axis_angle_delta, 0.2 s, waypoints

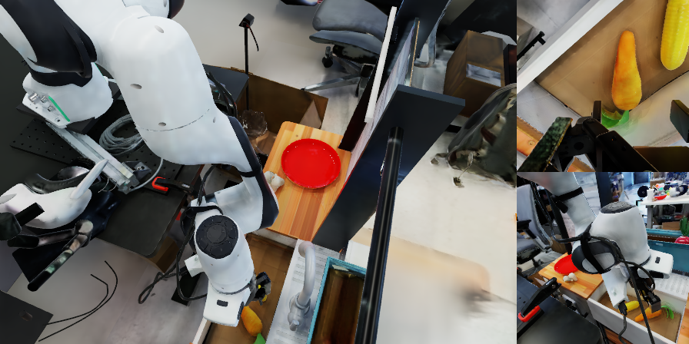R 554 -276 111, 16 -12 -98, 61 79 1, 68. Camera 625 -376 914, -20 50 -84, 93 37 0

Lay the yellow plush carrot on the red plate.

position: 0.0 -0.1 -2.3; rotation: 0.19 0.53 0.83 1.5; gripper: 6.8
